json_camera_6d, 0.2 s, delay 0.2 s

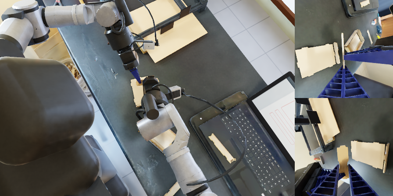R -1 -59 974, -7 -47 88, 7 88 47, 23. L -29 -67 980, 42 79 45, 7 47 -88, 2. Camera 1043, 0 -29 -96
{"right": {"position": [-0.001, -0.059, 0.974], "rotation": [0.995, -0.095, 0.025, 0.072, 0.878, 0.474], "gripper": 0.023}, "left": {"position": [-0.029, -0.067, 0.980], "rotation": [0.904, -0.402, -0.145, 0.066, 0.466, -0.883], "gripper": 0.002}}

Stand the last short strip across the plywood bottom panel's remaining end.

{"right": {"position": [-0.001, -0.058, 0.974], "rotation": [0.995, -0.093, 0.026, 0.070, 0.878, 0.473], "gripper": 0.040}, "left": {"position": [-0.029, -0.068, 0.979], "rotation": [0.904, -0.402, -0.146, 0.064, 0.466, -0.883], "gripper": 0.000}}
